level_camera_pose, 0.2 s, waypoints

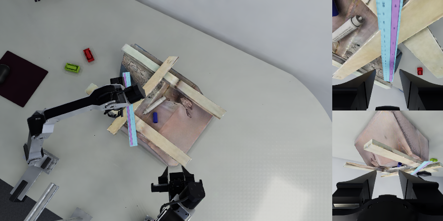R 25 1026 112, -5 66 75, -100 1 -7, 47. L -160 1067 413, 6 86 51, -98 14 -13, 47. Camera 1290, -1 95 30, 100 1 0
R506756278495566575400501493047 L460767353506586551402514487047

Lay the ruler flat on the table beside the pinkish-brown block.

R506756278495566575400500492048 L460767354505586551402514486048
